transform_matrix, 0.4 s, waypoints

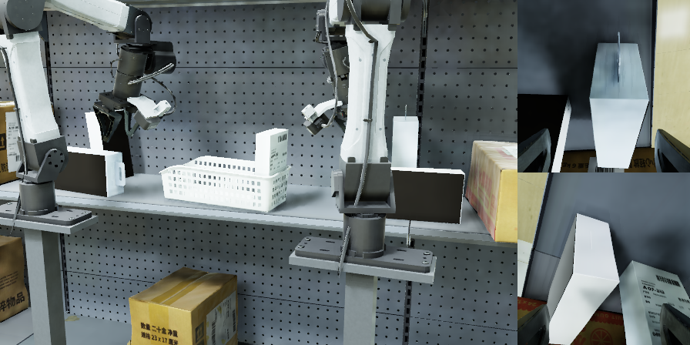R 273 -257 143, 16 -25 -95, 87 50 1, 73. L 234 284 143, 9 32 -94, -99 15 -4, 72. Camera -785 -437 305, 92 35 -21, 35 -94 0
right matrix: -0.475 0.866 0.160 0.273 0.828 0.501 -0.253 -0.257 -0.299 0.012 -0.954 0.143; gripper: 0.073
left matrix: -0.130 -0.988 0.088 0.234 -0.936 0.151 0.318 0.284 -0.328 -0.041 -0.944 0.143; gripper: 0.072

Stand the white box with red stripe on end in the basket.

right matrix: -0.493 0.863 0.115 0.267 0.802 0.501 -0.325 -0.267 -0.338 -0.068 -0.939 0.140
left matrix: -0.136 -0.989 0.055 0.226 -0.921 0.147 0.361 0.292 -0.365 -0.002 -0.931 0.143
